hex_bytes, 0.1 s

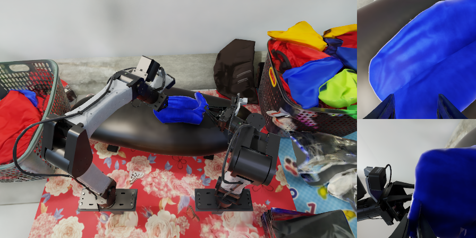R 111 670 475, -81 -3 59, 7 99 14, 9. L -66 684 518, 34 87 36, 75 -2 -66, 40. Camera 1046, 0 84 54, 100 0 0

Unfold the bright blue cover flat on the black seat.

800800800800800800FFF8147D281685A7CA73C97B
